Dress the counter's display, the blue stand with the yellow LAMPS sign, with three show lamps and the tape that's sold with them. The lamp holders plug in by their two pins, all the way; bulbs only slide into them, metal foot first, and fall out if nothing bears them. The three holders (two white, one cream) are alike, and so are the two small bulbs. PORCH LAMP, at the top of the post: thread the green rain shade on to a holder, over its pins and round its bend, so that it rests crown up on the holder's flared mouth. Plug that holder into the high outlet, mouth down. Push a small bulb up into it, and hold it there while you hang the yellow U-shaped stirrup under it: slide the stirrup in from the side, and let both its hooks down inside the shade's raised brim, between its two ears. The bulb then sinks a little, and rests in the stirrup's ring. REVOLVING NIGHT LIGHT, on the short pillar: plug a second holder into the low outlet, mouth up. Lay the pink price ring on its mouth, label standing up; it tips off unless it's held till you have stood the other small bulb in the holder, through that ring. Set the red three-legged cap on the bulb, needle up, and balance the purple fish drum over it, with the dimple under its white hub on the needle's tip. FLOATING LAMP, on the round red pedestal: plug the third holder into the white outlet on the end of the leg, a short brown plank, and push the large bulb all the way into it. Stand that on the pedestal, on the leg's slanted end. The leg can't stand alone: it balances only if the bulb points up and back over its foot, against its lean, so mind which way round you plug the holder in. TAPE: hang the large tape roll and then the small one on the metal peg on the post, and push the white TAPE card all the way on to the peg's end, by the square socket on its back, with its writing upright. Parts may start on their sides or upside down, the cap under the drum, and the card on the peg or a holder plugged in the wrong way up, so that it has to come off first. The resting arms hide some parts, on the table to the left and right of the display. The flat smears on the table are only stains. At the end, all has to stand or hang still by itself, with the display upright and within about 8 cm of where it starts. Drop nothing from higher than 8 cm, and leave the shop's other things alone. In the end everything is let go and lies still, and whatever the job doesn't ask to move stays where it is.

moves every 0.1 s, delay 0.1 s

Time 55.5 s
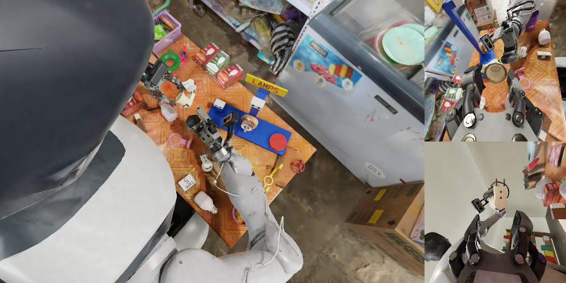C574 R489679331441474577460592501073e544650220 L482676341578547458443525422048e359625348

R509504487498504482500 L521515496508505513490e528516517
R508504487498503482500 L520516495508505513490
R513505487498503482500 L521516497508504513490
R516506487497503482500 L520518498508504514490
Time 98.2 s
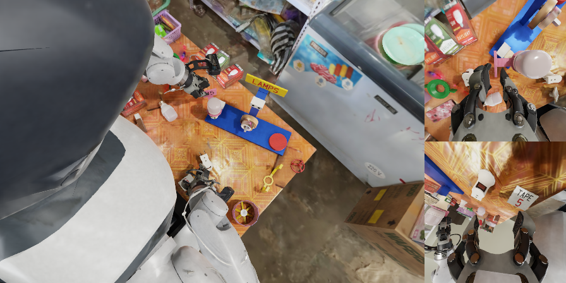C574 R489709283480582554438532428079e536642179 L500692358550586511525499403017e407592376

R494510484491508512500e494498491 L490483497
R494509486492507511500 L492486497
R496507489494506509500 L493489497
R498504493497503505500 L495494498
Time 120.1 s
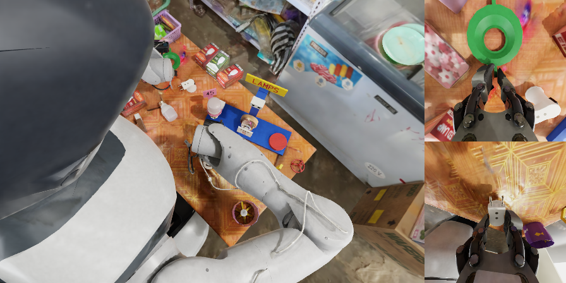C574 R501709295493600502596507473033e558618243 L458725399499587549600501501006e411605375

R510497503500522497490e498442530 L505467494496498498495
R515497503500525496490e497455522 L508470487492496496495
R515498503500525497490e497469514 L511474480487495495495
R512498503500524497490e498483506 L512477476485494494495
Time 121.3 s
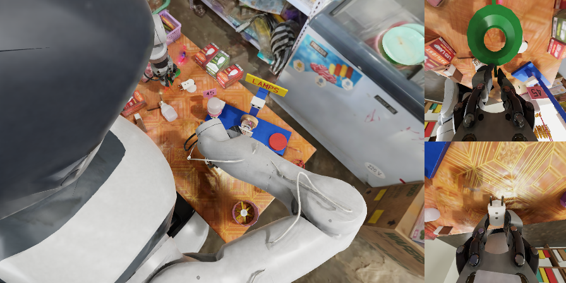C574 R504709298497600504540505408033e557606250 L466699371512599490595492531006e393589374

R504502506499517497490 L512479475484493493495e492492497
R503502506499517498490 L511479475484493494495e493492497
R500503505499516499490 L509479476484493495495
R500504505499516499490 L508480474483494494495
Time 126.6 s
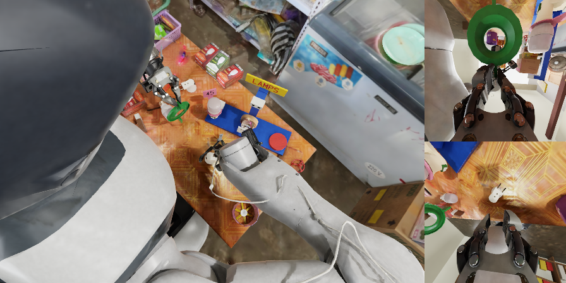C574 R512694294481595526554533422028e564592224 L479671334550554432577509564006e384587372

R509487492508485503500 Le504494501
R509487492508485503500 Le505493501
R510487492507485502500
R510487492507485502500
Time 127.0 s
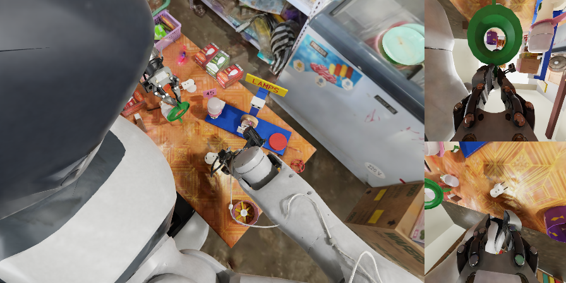C574 R515689291470590531569543442028e564587214 L479671334550554432577509564006e386586372

R510487493508484502500 L508498493493498498495
R511487494508485502500 L517495485485495496495
R511487494508485502500 L520497484483494497495
R510487494508485502500e497504478 L519498484483495497495
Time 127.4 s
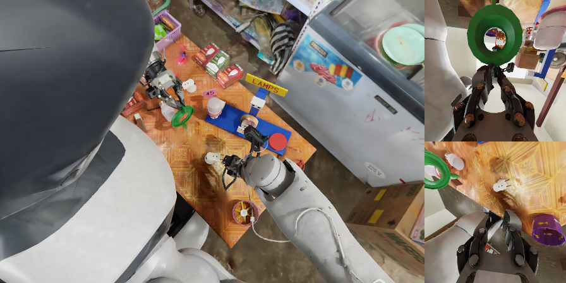C574 R517684288459585532579551466028e562585206 L485668328556539427574517566006e391589374

R510487493508485502500e497506479 L520498485483495496495
R510487495509485503500 L520498485483494496495
R511488494508485503500 L520498484483494496495
R510488494508485502500 L519498483482494496495
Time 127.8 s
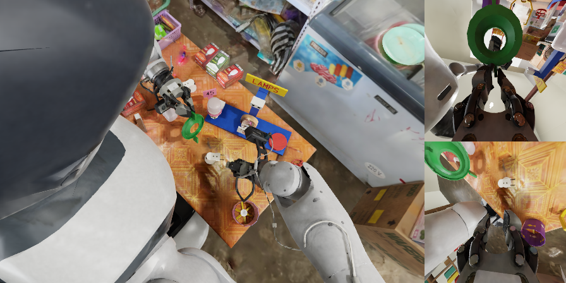C574 R521678284446579530582558496028e561586200 L494666320565513425569530565006e401598376

R510487494508484502500 L520498483482495496495
R510487494508484502500 L520498483483495497495
R511488495508485502500 L521497484483494496495
R509488494508484502500e500506497 L520497484482494496495
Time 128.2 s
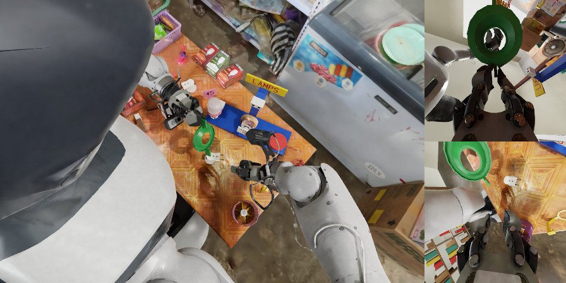C574 R523674282438574526578559519028e561586198 L501663314571492430567541562006e408607375

R509489494507486502500e501507498 L518498485484495497495e513534492
R507491496506489502500 L515499487487496497495e508530492
R506493497505491501500 L513498491489496497495
R503496498503494501500 L508500495494498499495
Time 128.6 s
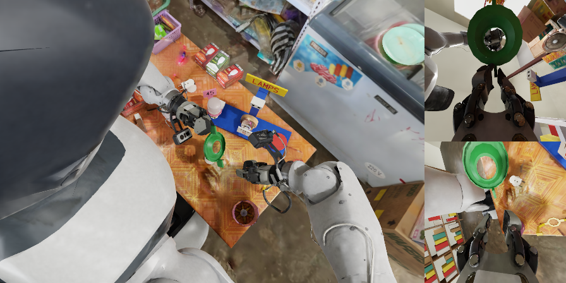C574 R526670279432570520571559538028e561588198 L508662308574475437565551557006e413617373

R503497498502495501500 L507500496495498499495
R502496498502495501500 L507499497495498498495
R502496499502495500500 L507500495495498498495
R502496499502495500500e501507498 L506500497495498499495e499514494
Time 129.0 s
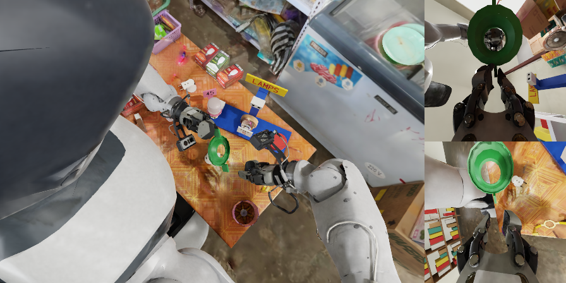C574 R527668279430569517568558545028e561588199 L510661306575469441565554554006e416622371

R502496498502495501500e501509497 L506500497495498499495e497514494
R501496499503496502500 L506500498496498499495
R502497499503497501500 L506500498496498499495
R502498499 L504500499
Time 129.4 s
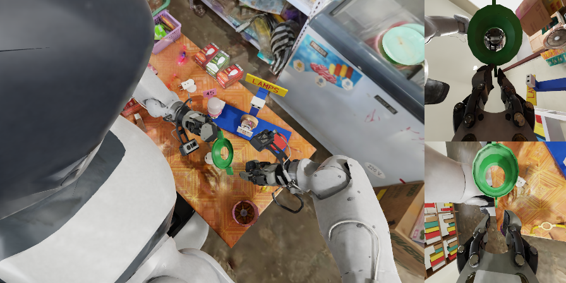C574 R528667278428568515564557551028e562590199 L512661304576464445564556552006e416626369

L502501500
L501501502
L501501502
L501501502
L501501502
L501501502
hold
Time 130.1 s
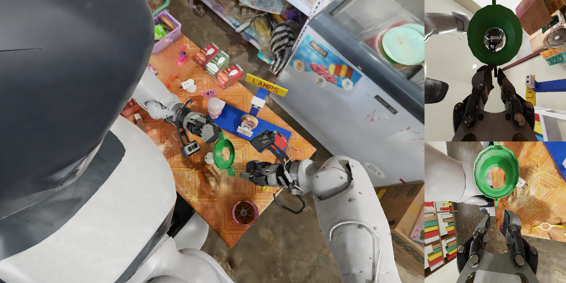C574 R528667278428568515564557552028e562590199 L513661304576464446564557552006e417627368

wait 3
R493506502499499500500
R488511504
R488509503
R489508502
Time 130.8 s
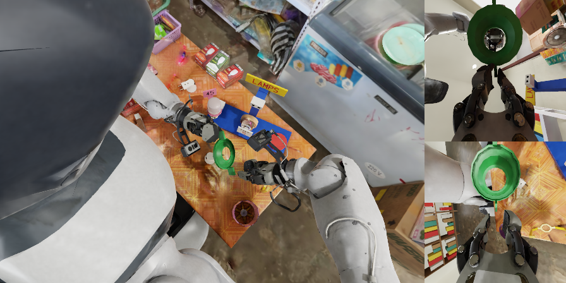C574 R525670279428568514564557552028e562591200 L513661305576464446564557552006e417627368

R490508502
R489507501e501510501
R492504501e501510499
R494504500
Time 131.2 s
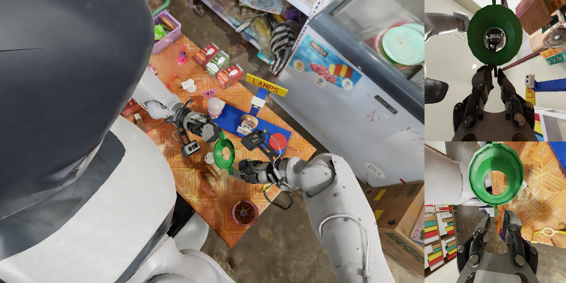C574 R522672280428568514564557552028e563593201 L513661305576464446564557552006e417627368

R494505500
R493505500
R493504501
R493504501
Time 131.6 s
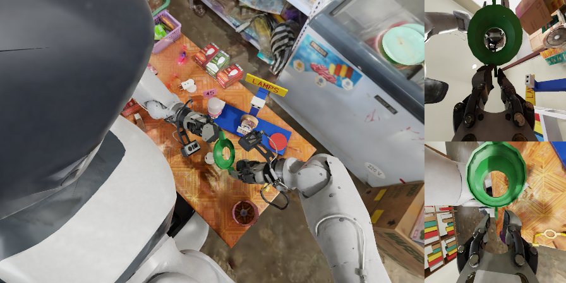C574 R521674280428568514564557551028e563594201 L513661305576464446564557552006e417627368

R495502500500499500492
R497501500500499500492
R498500500500500500485
R498500500500500500487
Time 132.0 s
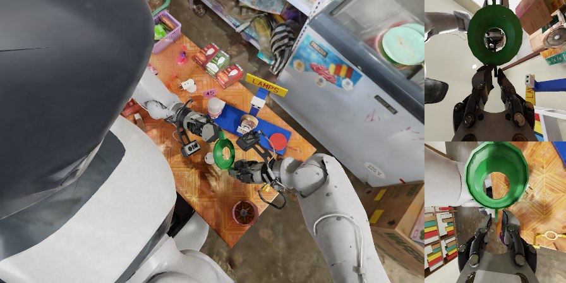C574 R520675280428568514564557552016e563595202 L513661305576464446564557552006e417627368

R498500500500500500489
R499500500500500500492
R499500500500500501494
R499500500500500501495
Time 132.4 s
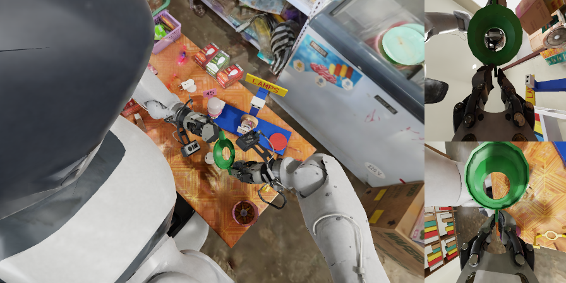C574 R520675280428568514564557552006e563595202 L513661305576464446564556552006e417627368

R499500500500500500495
hold
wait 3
L500500500500500500516
L500500500500500500516
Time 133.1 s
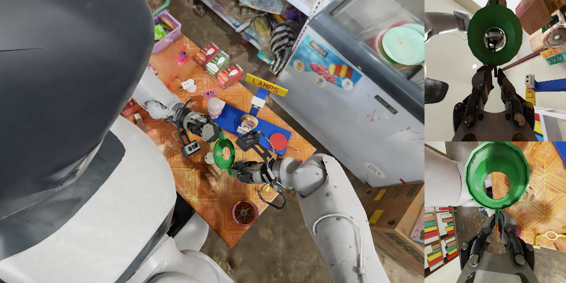C574 R520675280428568514564557552006e563595202 L513661305576464446564556552013e417627368

L500500500500501500513
hold
hold
hold
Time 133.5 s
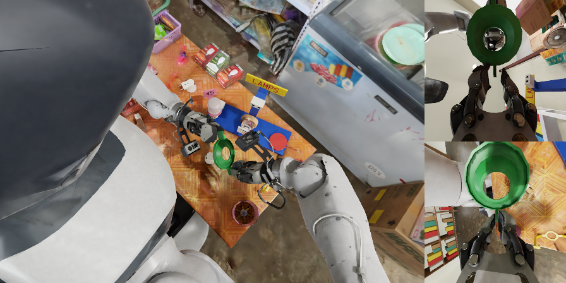C574 R520675280428568514564557552006e563595202 L513661305576464445564556552020e416627368

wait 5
L490504507
L481509514
L477514520
L478513519501498502500
L486508520505496505540e475490505
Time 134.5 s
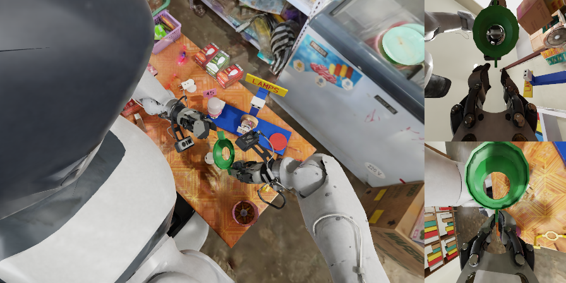C574 R520675280428568514564557552006e563595202 L505664311576464445564556552020e411625370

L493503520508496508540e473482508
L500495521510495510540
L504493521512494511521
R501515502497501501495 L503493517510495509509
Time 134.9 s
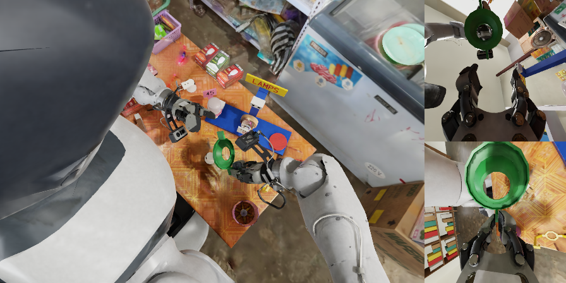C574 R520675280428568514564557552006e563596203 L504666319583485447552556565072e402617372

R502530503495502501495e504517514 L502493514508496507500
R501539502494503501495e504522516 L502495513508497507500
R499523501496502501495 L501496508505498504500e484494499
R500523501496501501495 L501496508505497504500e482496498
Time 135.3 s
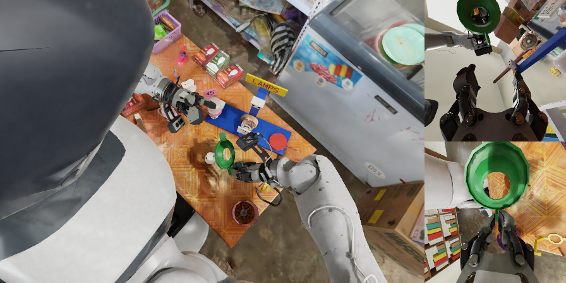C574 R521687281428568512565561545006e564601209 L505665324586500449543552574073e395609374

R502530504495502500495 L501497511506496507500
R501538503494503500495 L503493513507496507500
R499524501496501501495e500517509 L502493508505498503500
R500524500496501501495e499519509 L502494507505498504500
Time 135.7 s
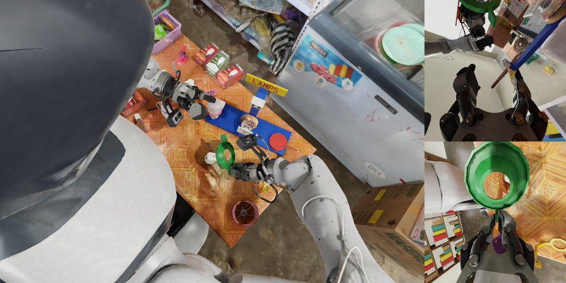C574 R521697282428568510566564540006e565606214 L506664328588510453536549579073e390606373

R501531504496503501495 L502497511507497507500
R501535503495503501495 L502494512507497506500e484496496
R499523501496501501495 L502494507504498503500e486502496
R499519501497501500495 L501495506503498503500
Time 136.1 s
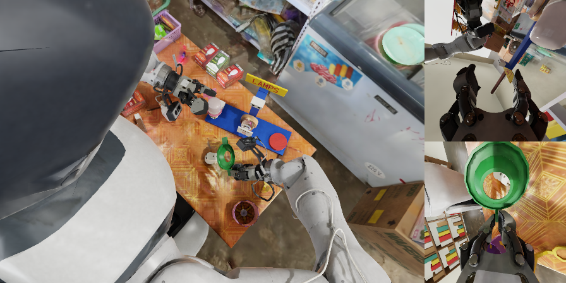C574 R522708283427568509566566534006e564612219 L507663333588522458530544585073e387604372

R500519502497501500495 L501498505504498504500
R500519501497501500495 L501496506503498503500
R500515501498501501495e496515503 L500497503502498503500
R499511500498501501495e497514501 L500498503502498502500
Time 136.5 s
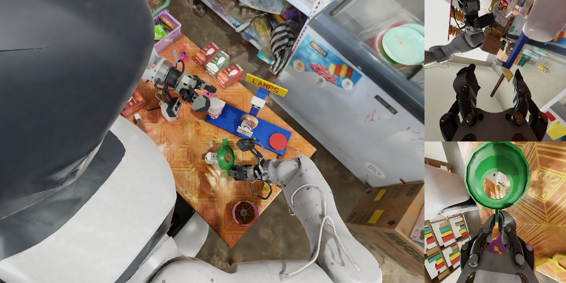C574 R522714284427568508567568531006e563616223 L508663335588529462525541588073e384605371

R499509501 L500497501
R500508501 L500498502501499501500
R500508501499500500495 L500499502502499502500
R500508501498501500495 L500499501
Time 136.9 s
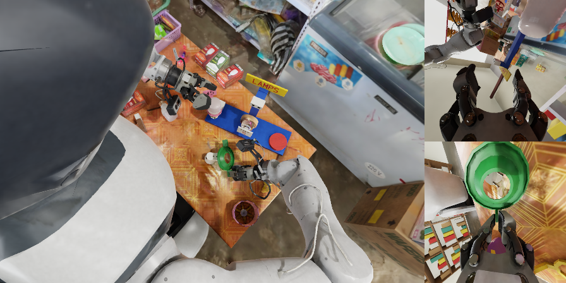C574 R523718284427568508567568529006e562619224 L508663336587532463523539589073e382606371

R499507501 L500498501501499501500
R499505500
R499503499 L499498500
Re499505497
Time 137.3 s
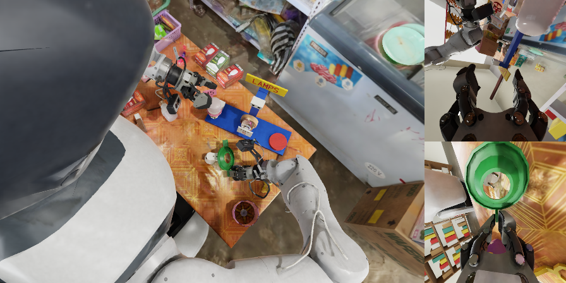C574 R522719285427568507567569528006e562621225 L508662337588533464522538590073e382606370

hold
hold
hold
hold
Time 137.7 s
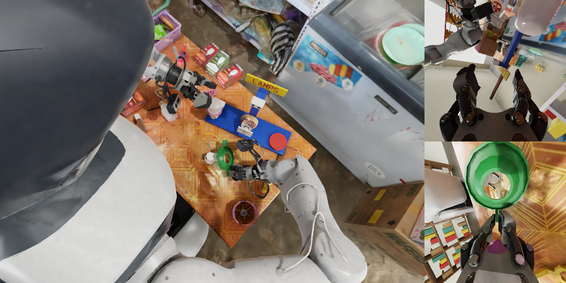C574 R522720285427568507567569528006e561622224 L508662337588533465522538590073e381606370

hold
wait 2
R498501502501499500495
R494503505503497500495
R489502505502498500495
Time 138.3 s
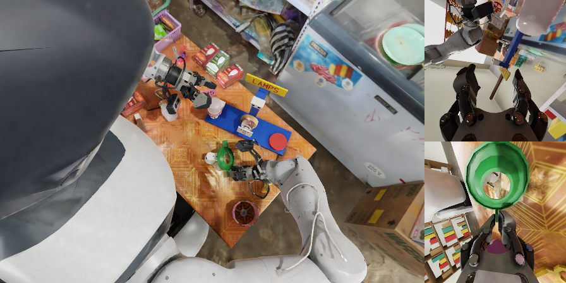C574 R522720285427568507567568530006e561622224 L508662337588533464522538590073e381606370

R487501503
R486500502
R485500502
R485500502
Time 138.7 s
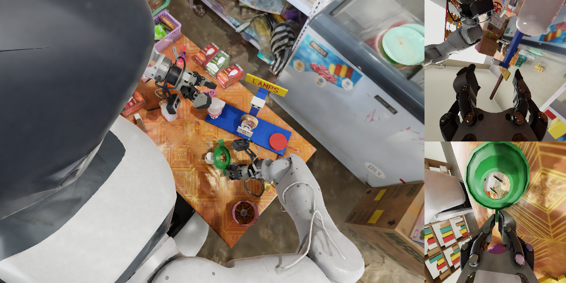C574 R517721286428569507567568530006e561623225 L508662337588533464522538590073e381606370

R485501502501499499495
R485500502e499505497
R484498501e498506497
R486499501
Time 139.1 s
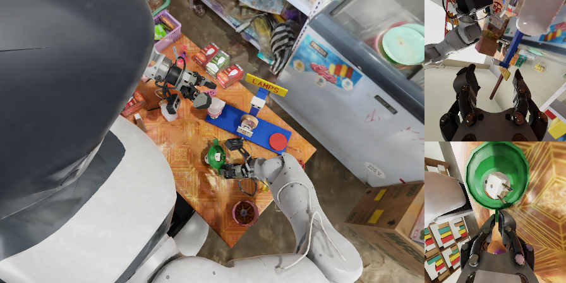C574 R512722287429570507568566531006e561624224 L508662337588533464522538590073e381606370

R486500501
R487499501500500496495
R488498501499499492495
R491496501499499489495
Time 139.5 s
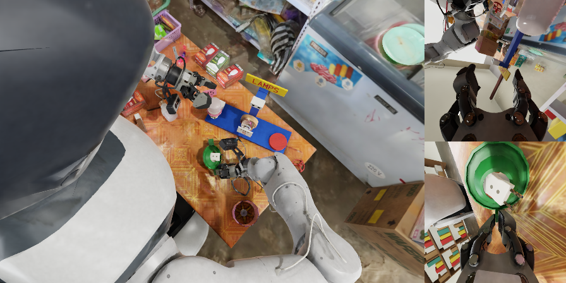C574 R508722287433574507572562530006e561624224 L508662337588533464522538590073e381606370

R495497500499499486495
R497498498499499485495
R497498498499499485495
R497498498499499485495
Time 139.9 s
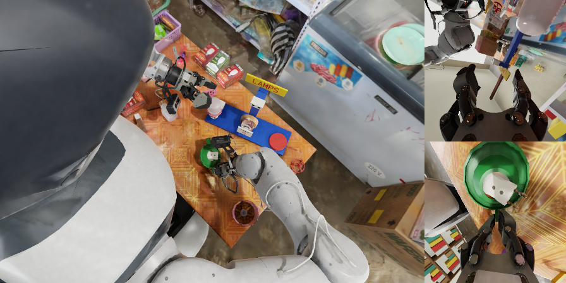C574 R507721288453588506585543529006e562620226 L508662337588533464522538590073e381606370

R498499498498498485495
R499499498498498484494
R500500498499499484494e498501512
R499500498499499484494e497503513
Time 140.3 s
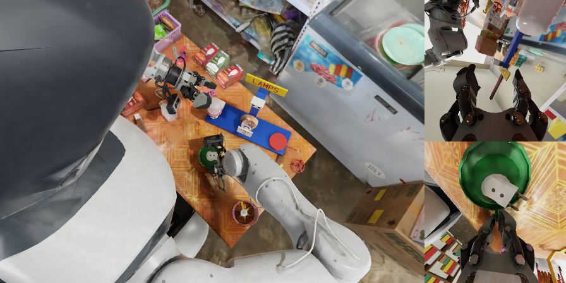C574 R508721287475597503593523528006e561619231 L508662337588533464522538590073e381606370

R498500498498499485494
R497501499498499485494
R498504499499499485494
R498506499499498490494
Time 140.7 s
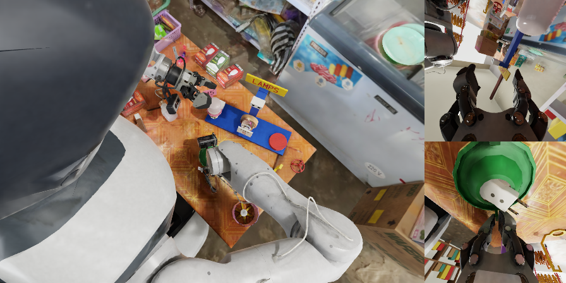C574 R508721287495600502596505527007e560620236 L508662337588533464522538590073e381606370

R498508499499498495494
R500508499499499497494
R500508499
R500508498
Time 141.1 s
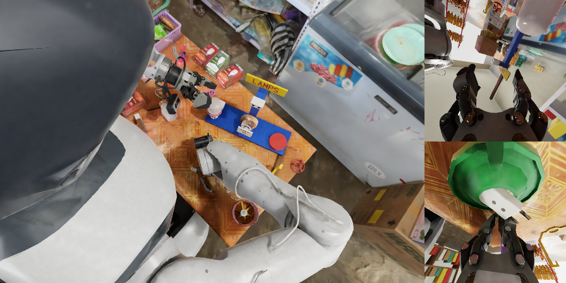C574 R508724288499600501596500529006e558621241 L508662337588533464522538590073e381606370

R501509498
R501507498
R502506497499501499516
R503505496499501499516
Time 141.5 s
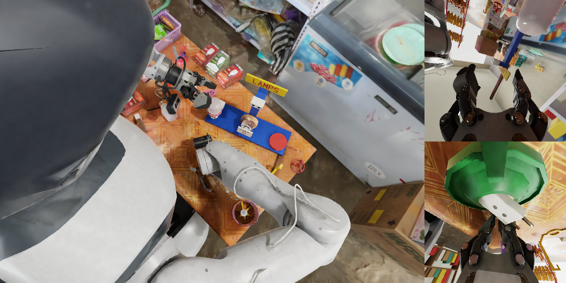C574 R508725288500600502596500529008e558622241 L508662337588533464522538590073e381606370

R502505495499500500512
hold
hold
hold
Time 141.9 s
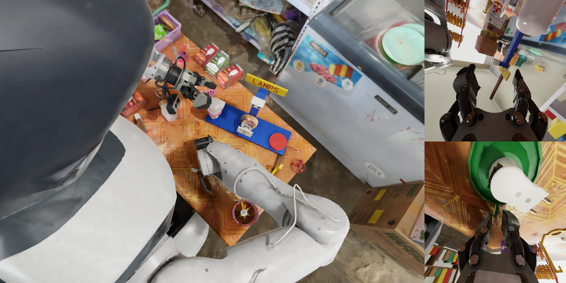C574 R508726287500600501596500528020e558622241 L508662337588533464522538590073e381606370

hold
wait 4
R499486500
R499472500
R501467504501498500533
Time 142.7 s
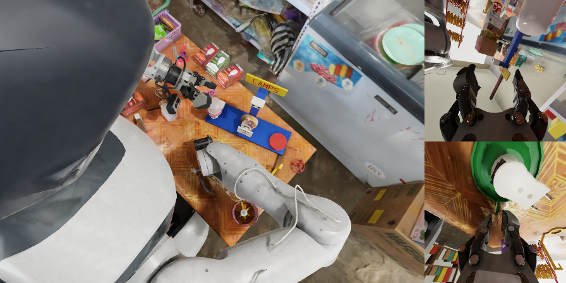C574 R508722286499600500596501529020e558620241 L508662337588533464522538590073e381606370

R503470506501495500533
R503477508502489500521
R504482510503485501500
R505487510502483501500e503491497
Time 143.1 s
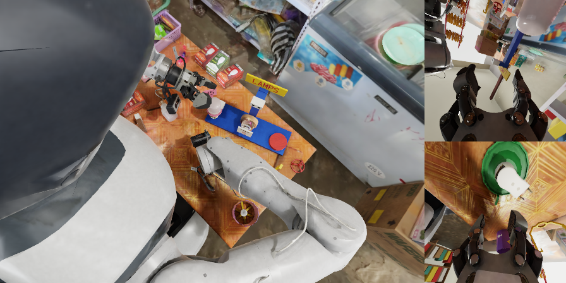C574 R508712289498600502590501543053e560613240 L508662337588533464522538590073e381606370

R506489510502482500500e502492498
R504490512502482500500
R504491514502481500500
R503493515501481499500
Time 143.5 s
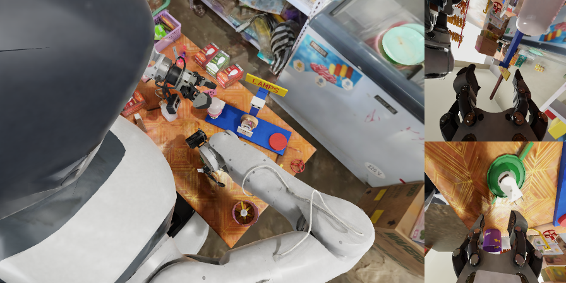C574 R509708293495600504575501567053e561610241 L508662337588533464522538590073e381606370

R501494515501481499500
R499496516500481498500
R498497517500481498500
R497498516500482498500e493501516
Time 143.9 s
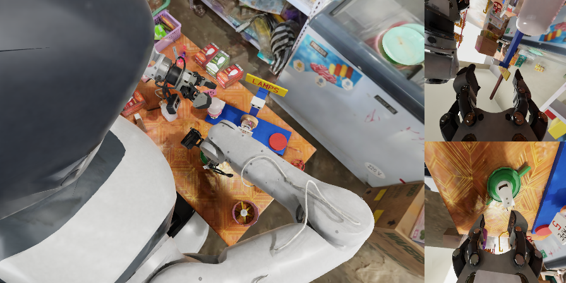C574 R509707298496600502553501585053e559607246 L508662337588533464522538590073e381606370

R497498514500486497500e493503513
R496499512499489498500
R497499507500493499500
R499499507500495499500
